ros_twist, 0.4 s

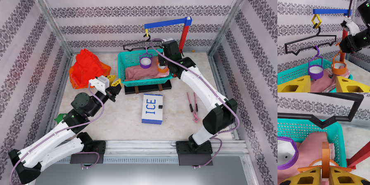R 435 -137 306, 82 6 -57, 12 -99 6, 7. L 231 107 374, 81 -58 10, -58 -81 5, 26. Camera -164 -4 945, 50 2 -87, 0 -100 -2

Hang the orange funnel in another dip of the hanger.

right_twist: {linear: {x: -0.001, y: -0.001, z: -0.002}, angular: {x: 0.00, y: 0.02, z: 0.00}}
right_gripper: {position: 0.000}
left_twist: {linear: {x: 0.000, y: 0.000, z: 0.000}, angular: {x: 0.00, y: 0.00, z: 0.00}}
left_gripper: {position: 0.025}
